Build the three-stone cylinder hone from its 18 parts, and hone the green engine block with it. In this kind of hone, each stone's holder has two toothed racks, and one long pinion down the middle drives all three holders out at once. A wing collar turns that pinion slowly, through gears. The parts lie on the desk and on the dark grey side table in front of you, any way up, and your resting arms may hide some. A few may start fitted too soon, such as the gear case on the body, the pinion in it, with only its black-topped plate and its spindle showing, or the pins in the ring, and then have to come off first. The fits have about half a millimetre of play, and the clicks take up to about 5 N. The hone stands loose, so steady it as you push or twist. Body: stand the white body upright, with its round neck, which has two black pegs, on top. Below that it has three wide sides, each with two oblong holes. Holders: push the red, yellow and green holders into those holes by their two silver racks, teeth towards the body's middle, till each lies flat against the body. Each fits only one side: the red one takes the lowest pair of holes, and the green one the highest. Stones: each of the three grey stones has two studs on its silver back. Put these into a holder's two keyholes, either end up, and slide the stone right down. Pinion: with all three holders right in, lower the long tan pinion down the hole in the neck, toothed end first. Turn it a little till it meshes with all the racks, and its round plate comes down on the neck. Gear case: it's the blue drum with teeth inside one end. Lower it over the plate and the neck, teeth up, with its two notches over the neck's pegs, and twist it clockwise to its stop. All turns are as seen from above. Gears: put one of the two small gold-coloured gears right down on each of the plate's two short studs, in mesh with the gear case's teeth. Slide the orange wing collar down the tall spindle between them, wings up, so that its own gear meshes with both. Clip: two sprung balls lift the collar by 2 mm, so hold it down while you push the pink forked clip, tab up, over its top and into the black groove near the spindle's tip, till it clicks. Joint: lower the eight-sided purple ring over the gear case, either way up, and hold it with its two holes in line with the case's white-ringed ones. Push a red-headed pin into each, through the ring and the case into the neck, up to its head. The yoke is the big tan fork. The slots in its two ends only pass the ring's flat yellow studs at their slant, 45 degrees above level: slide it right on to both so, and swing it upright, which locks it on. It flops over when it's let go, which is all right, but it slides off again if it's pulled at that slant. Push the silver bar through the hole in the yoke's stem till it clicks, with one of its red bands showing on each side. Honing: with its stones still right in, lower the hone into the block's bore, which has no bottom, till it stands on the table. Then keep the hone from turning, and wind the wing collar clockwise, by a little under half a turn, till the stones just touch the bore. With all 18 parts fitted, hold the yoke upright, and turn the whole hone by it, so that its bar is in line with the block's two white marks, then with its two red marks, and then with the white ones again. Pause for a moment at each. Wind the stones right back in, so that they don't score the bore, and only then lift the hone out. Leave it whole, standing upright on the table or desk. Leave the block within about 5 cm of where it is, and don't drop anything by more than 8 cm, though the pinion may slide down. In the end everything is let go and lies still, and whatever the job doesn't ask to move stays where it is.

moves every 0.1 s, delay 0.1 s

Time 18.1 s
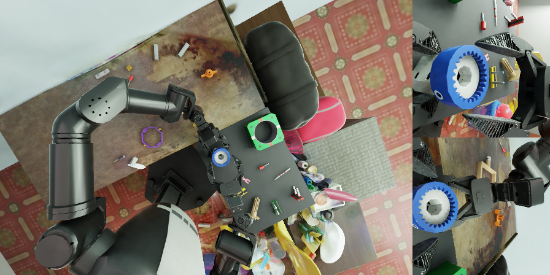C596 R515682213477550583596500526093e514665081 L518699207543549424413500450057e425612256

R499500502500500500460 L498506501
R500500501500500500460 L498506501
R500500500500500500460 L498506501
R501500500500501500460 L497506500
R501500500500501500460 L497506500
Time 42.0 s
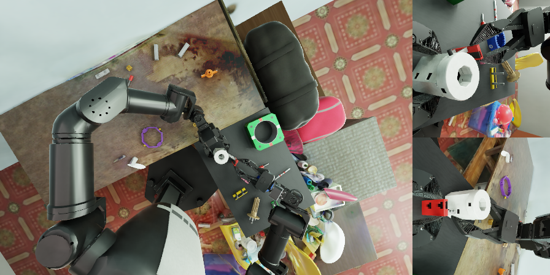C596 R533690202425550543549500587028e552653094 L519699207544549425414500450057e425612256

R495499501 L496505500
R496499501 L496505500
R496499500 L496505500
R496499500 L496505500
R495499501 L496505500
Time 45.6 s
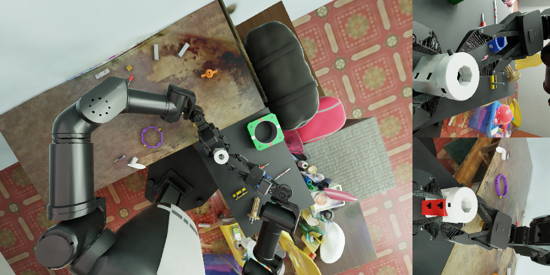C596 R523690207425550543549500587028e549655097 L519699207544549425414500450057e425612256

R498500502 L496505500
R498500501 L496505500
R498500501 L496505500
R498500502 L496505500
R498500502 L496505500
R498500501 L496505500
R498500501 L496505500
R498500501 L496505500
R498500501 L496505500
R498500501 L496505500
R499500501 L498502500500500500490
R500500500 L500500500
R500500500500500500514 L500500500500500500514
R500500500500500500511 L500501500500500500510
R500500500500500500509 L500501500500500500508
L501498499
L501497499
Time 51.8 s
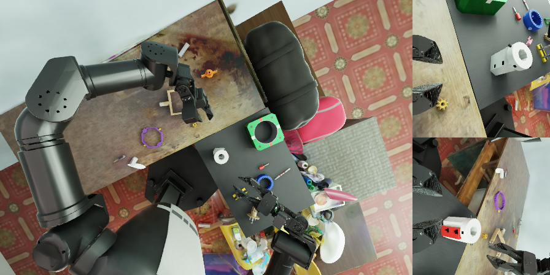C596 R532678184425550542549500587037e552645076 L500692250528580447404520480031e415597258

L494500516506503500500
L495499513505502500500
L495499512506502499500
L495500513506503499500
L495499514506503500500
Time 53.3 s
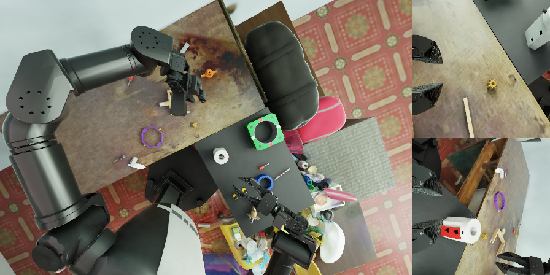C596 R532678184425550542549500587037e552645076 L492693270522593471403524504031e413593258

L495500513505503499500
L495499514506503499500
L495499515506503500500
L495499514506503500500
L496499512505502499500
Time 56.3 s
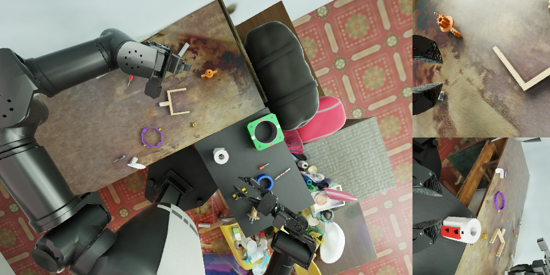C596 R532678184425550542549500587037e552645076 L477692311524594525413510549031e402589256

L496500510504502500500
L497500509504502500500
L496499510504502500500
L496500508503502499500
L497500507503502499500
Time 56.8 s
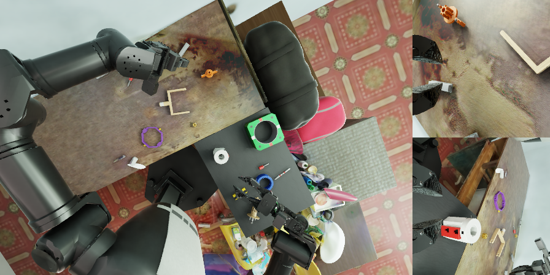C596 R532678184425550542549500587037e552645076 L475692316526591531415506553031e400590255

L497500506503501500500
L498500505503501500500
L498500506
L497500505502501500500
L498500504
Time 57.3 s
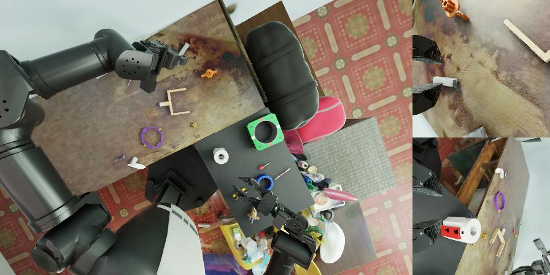C596 R532678184425550542549500587037e552645076 L474692320527590535417504555031e399590255

L499500502501501499500
L499500503502501499500
L497500503
L498500502501501500500
L499500503
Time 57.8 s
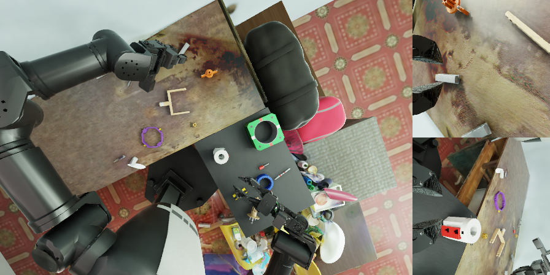C596 R532678184425550542549500587037e552645076 L473692321528588537418502557031e398590255

L498500503
L498500503501500500500
L499500502502501500500
L499500502
L498501502
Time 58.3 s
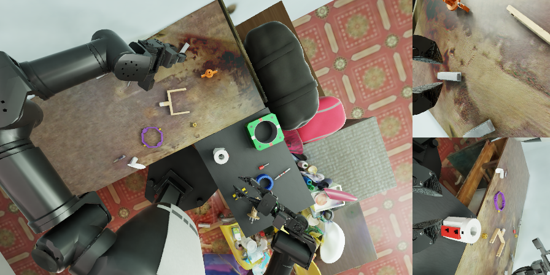C596 R532678184425550542549500587037e552645076 L473692323529588539418501558031e397591255

L499500503501500500500
L499500503
L499501502501501500500
L498501502
L498501502501500500500
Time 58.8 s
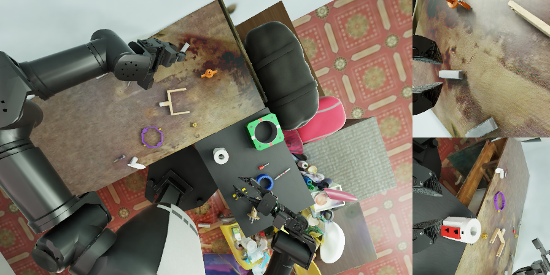C596 R532678184425550542549500587037e552645076 L473692324529587540419500559031e397591255

L498501501
L498501500
L498501500
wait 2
L501506502
L503511505
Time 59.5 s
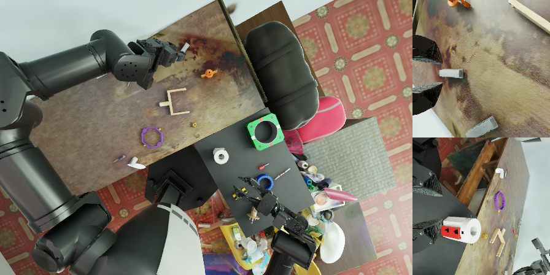C596 R532678184425550542549500587037e552645076 L472692325529587541419500558031e397591255

L505512505500501501500
L505512505
L505512505
L504512505
L503508503
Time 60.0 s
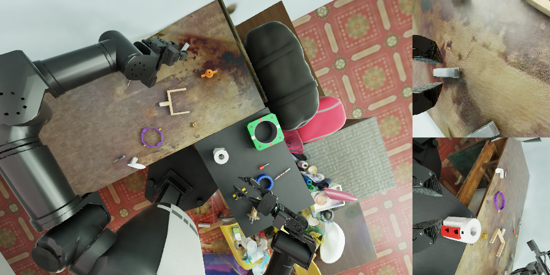C596 R532678184425550542549500587037e552645076 L474698327529587541419499559031e403593256

L503507503
L504508503
L504508503
L503505501
L502502500500500501470
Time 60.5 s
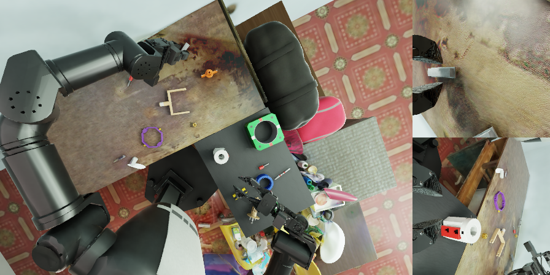C596 R532678184425550542549500587037e552645076 L475702329528587541419499559031e406594257

L502500500500500500470
L502500500500500500479
L501500500500500500484
L501500500500500500484
L501500499500500500484
L501494500
L500488500
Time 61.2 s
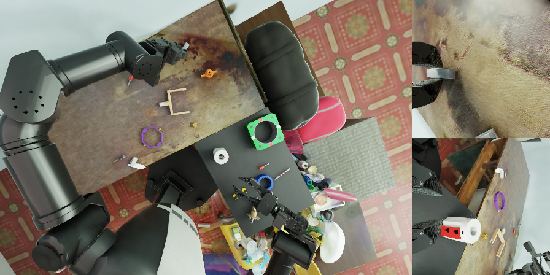C596 R532678184425550542549500587037e552645076 L475702329528587541419498559017e407594257

L500489501
L500488501
L500486500
L501484501
L501490501
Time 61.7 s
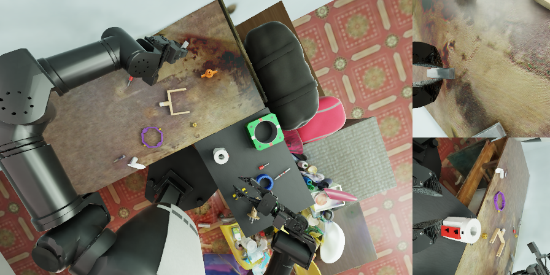C596 R532678184425550542549500587037e552645076 L475696329528587540419498559017e405592257

L501495501
L500498500
L500498501
L500498501
L501498501
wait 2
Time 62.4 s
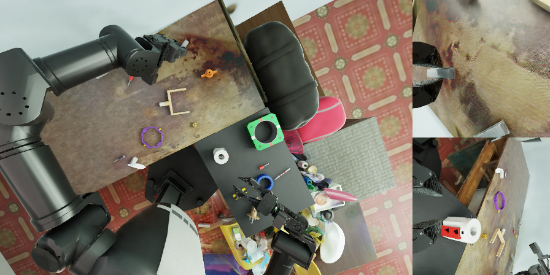C596 R532678184425550542549500587037e552645075 L475695329528587541419499559017e405591257

hold
R505500497500500498540 L501498496498499500490
R511499494499501496540 L503497492496499501490
R514498493499501495531 L505496491496499501490
R514498493499501495513 L506495491496499501490
R512499494499501495500 L505496492497499501490
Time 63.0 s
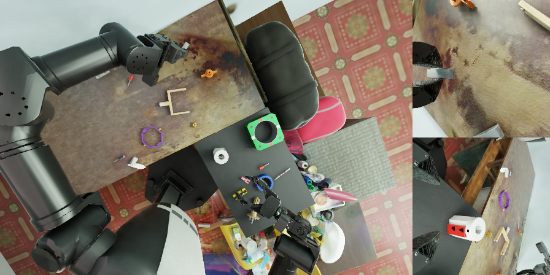C596 R536678182428554543550498587076e553642074 L476694326526589536418501557017e406590257

R512499494500501495500 L506496492497499501490
R512499494500501495500 L506497490496499501490
R514499493499501495500 L506496491496499501490
R514498493499500495500 L505495491496498501490
R514498493499500495500 L505495491496498501490
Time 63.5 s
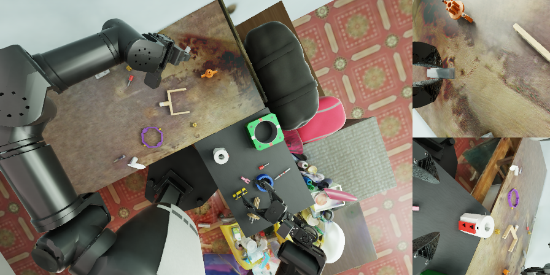C596 R542677179433561543551495586078e555638070 L478692321523592530416503555017e408589257

R513499493499501495500 L506496491496499501490
R513499493499501495500 L506496491496499501490
R509499496500501496500 L504497494
R509498496500500496500 L504497494498499501490
R511498494499500495500 L504497490496499501490
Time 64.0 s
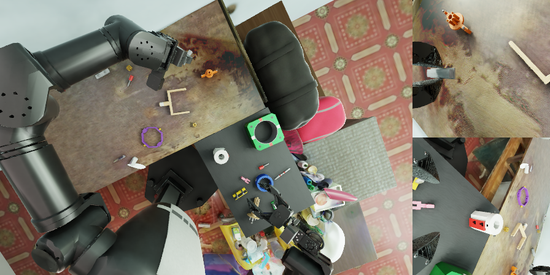C596 R548677176439567543551493585078e556635068 L480690316521595525415505552017e411587257

R514498493499500494500 L506496490495499501490
R514498493499500495500 L505496491496498501490
R514498493499500495500 L506497491496499502490
R514499493499501495500 L505497489496499502490
R514499493499501495500 L505497490496498501490
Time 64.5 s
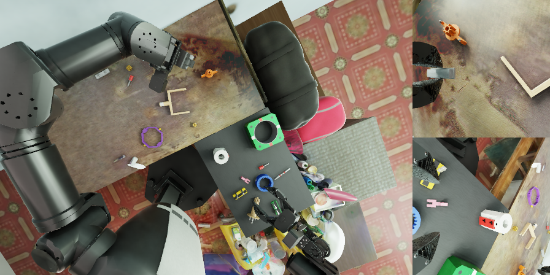C596 R554676172445573542551489586078e558631066 L482689311518597517413508549017e414586258

R511498495500500495500 L504498491496499501490
R511497495500500495500 L504498492496499501490
R512497494499500495500 L505499489496499501490
R514497494499499494500 L504500488495498502490
R513497494499499494500 L505500487495498502490
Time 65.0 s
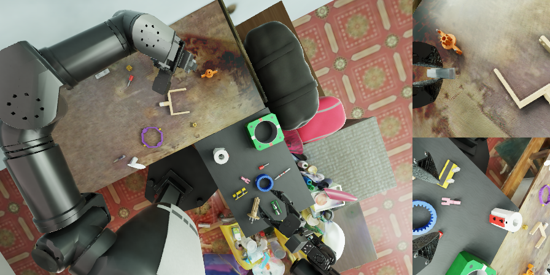C596 R561675169452578541550486586078e558627064 L484687306517598510411510545017e418586258

R514497493499499494500 L504500489495499502490
R513497493499499494500 L503500488495499502490
R512497494499500495500 L502500490496498502490
R512496494499499495500 L503502488495498502490
R513496494499498494500 L503502487494498502490
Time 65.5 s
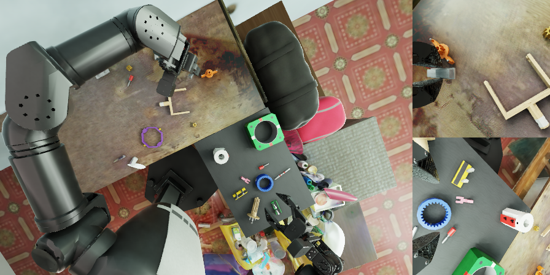C596 R567673166459583539547483587078e559624062 L487686300514599502410512541017e422586258

R514496494499498493500 L504502487494498502490
R514496494499499494500 L503502488495498502490
R514495494499499494500 L503503487495499503490
R515496494498498494500e504487498 L504503486494499503490
R510497496499499496500e504488498 L503503492496499502490
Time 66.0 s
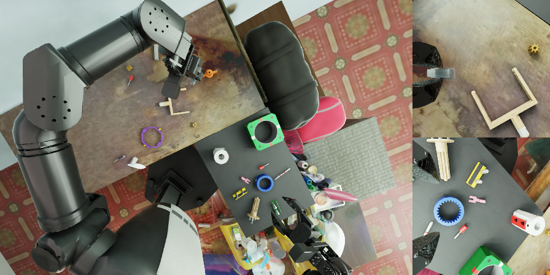C596 R573671163467588536542480589078e560620061 L489685293511599492408514537017e426587258

R509497497499499496500 L501503492497498501490
R510496496499498495500 L502502488495498502490
R513494496499497493500 L503502485494498502490
R513494496499498493500 L504503487494498502490
R513495496499498494500 L504503486494498502490
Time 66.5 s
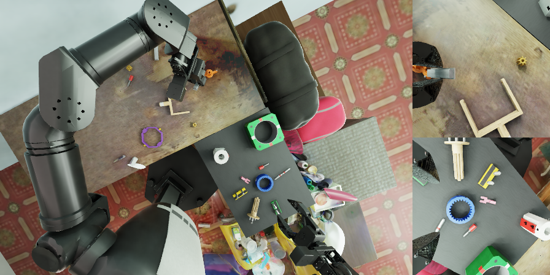C596 R579669161475591533537478590078e562616061 L492685287510598483406515532017e430589257

R511495496499497495500 L504504488495498503490
R511495497499497495500e504486500 L503503487495498503490
R511494499499497494500e505485500 L503503486494498502490
R510494498499497494500 L503503486494498502490
R510494499499497494500 L503504486494498502490
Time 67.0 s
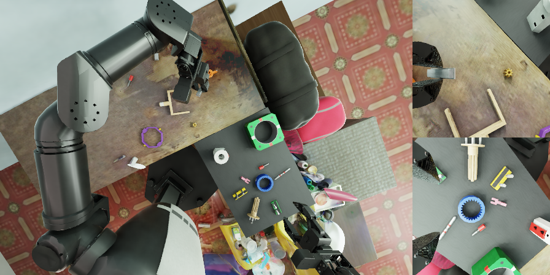C596 R584667160482594530529476593078e563611061 L494685280508596473405515526017e434592257

R511493499499497494500 L504503485494498502490
R510494500499497495500 L504503487495499502490
R509494500499496495500 L504503487495499502490
R509494501499496495500 L504503486494498502490
R509494501499496494500 L504503485494498503490
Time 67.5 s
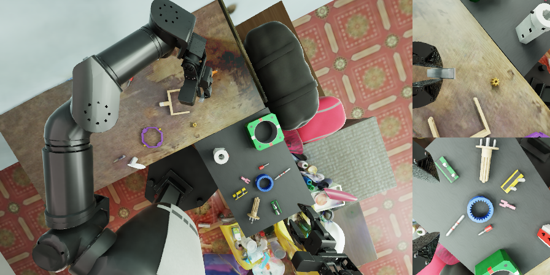C596 R588664159489596527520476595078e565606062 L497685273507593463404515521017e437595256

R508493501499496494500 L504503486494498503490
R508493502499496495500 L505503485494498502490
R507494502499496495500e504481503 L504503487494498502490
R507494501499496495500 L505502486494498502490
R506495502499496495500 L506503485494498501490
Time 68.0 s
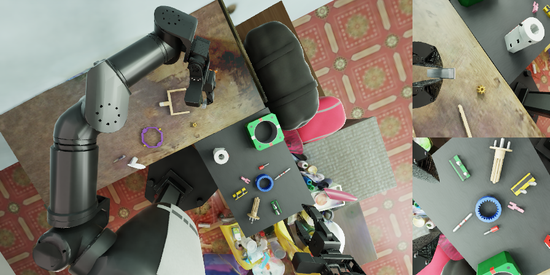C596 R591661160496597525511476596078e567598063 L499685266505589454402514516017e439599256

R506495502499496495500 L506502484494498501490
R506495502498495496500 L505502484494498502490
R506495503498495496500e503475507 L505502484494498502490
R506496500498496495500e502484505 L505503485494499502490
R503497503499496496500 L505503485494499502490
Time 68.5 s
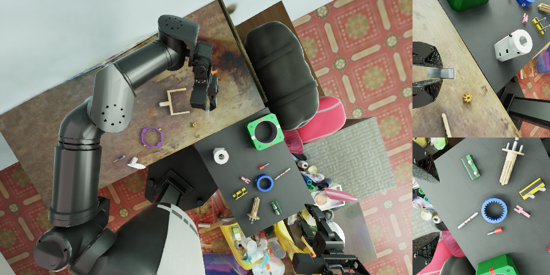C596 R594658161502597522501478597078e569587066 L502685260505583445401513510017e440601255

R502495505499495496500 L506504485494498502490
R501496505499494496500 L505503485494498502490
R502497505499495496500 L505504484494498502490
R503496505499495496500 L506504484494498502490
R503495505499495496500 L505504484494498502490
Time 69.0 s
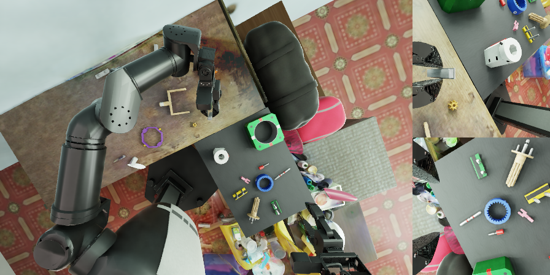C596 R594656164507598521490480597078e569579069 L505686253505577437401511505017e442605254

R502496505499495496500 L505504484494498501490
R501496506499495497500 L505504484494498501490
R500496507499495497500 L505505484493499502490
R501496507499495496500 L505505484493499502490
R501497507499494496500 L506507485494498502490
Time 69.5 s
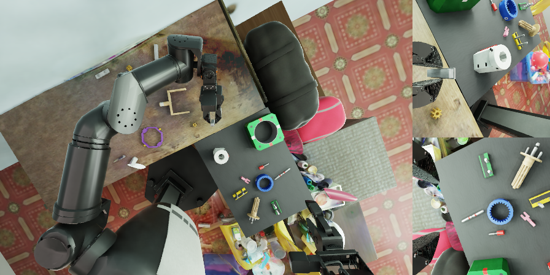C596 R595654167511597520480482596078e570573073 L507687246506570429400509500017e443609253

R499497507499494497500 L505505485494498502490
R501498504499497498500 L503504490497499501490
R500498504500497498500 L503504490497499501490
R499498506500495497500 L505504488495498502490
R497497508499494497500 L505505484494498502490
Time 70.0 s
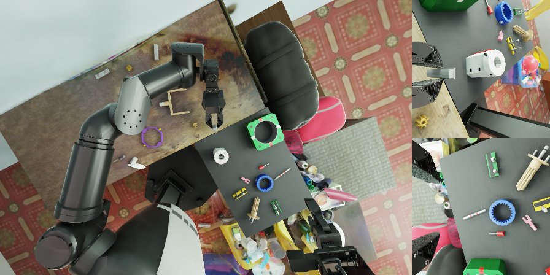C596 R594653169514597520471485594078e570569077 L510689240507564424400506496017e444612252

R496497509499493497500 L505506484494498502490
R497497508499493497500 L505505485494498501490
R499498507499495497500 L504505486495499501490
R497499509499494497500 L504505486495499502490
R494499510499493497500 L505505485495498502490
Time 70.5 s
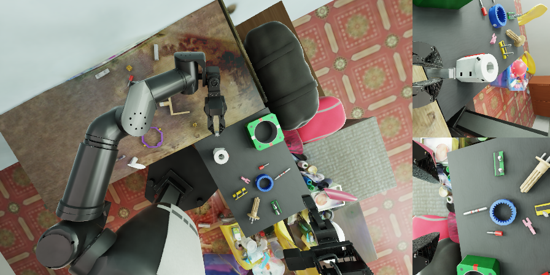C596 R592652173517597520460488591078e570565081 L512691234508557418400503492017e446616250

R493499511499492497500 L505505484495498501490
R491500511499491497500 L505504484495498501490
R493500509499493498500 L504504487495499501490
R492500509499493498500 L502503491
R492500511499493498500 L501503494
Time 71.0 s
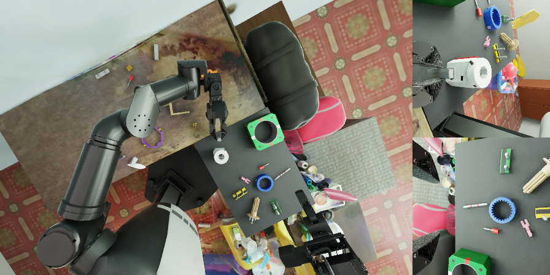C596 R589652178519596520447492585078e571561087 L514692228510550414401500489017e447619249

R490501511499492498500 L501501495
R491501511499492498500 L500501495
R492501510499493498500 L500501496
R492501510499493498500 L499502498
R490501510499492498500 L499502499
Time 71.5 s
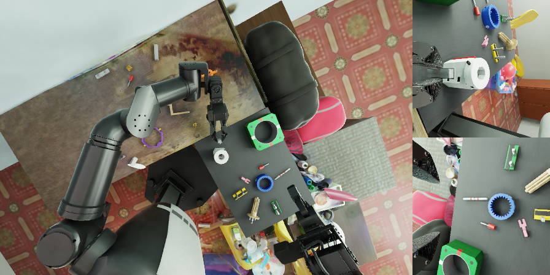C596 R584652184519596521436496577078e570558094 L515692225510550414401501489017e447619249

R490501510499492498500 L499502500
R489501510500493498500
R489502510500493498500
R492502506499495499500
R491502505499495500500
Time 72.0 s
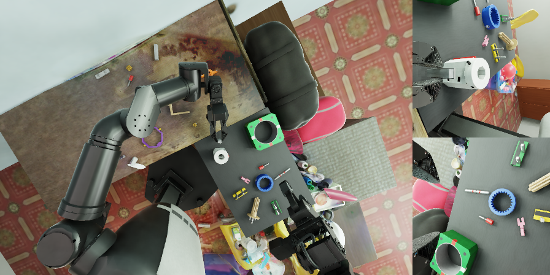C596 R579653188520595522427499568078e570556099 L515692225510550414401501489017e447619249

R489502507500494500500
R489502508500493499500
R487503508499493499500
R486504508499493499500
R487504507499493499500
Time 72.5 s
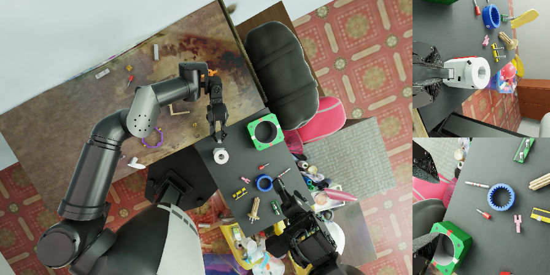C596 R574654192518595523420501560078e570554104 L514693225510550414401500489017e447619249

R487504506499494500500
R487504507499494500500
R487504507499493500500
R487504506500493499500e501503508
R488503507500494499500e501503508
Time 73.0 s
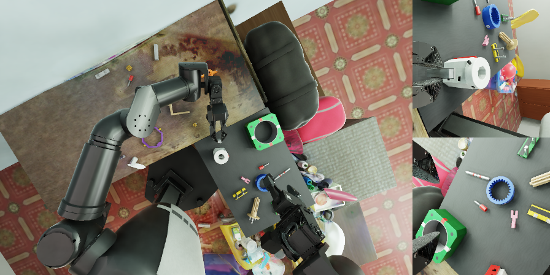C596 R568656195517596524414502550078e569553109 L515693225510550414401500489017e447619249

R485504506499494500500
R489503505499495500500
R490503505500495500500
R489504506500494500500
R486504506500494500500 Le502495501
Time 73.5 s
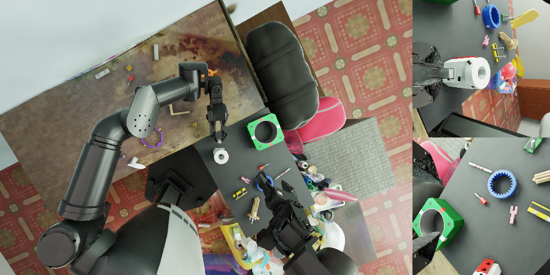C596 R562658198515596525409503542078e569554113 L515693225510550414401500489017e447619249

R485504505499494500500 Le502495501
R485504505499494500500
R486505506500494500500
R489504505500494500500
R488504504499495500500
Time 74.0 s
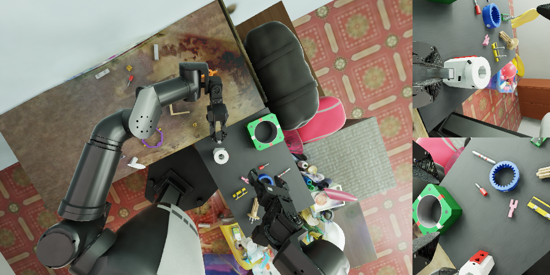C596 R555660201512596526405504532078e568554118 L514693225509550414401500489017e447619249

R487504504500495500500
R486505505500494500500
R485506503499494500500
R485505503499494500500
R485505503500494501500
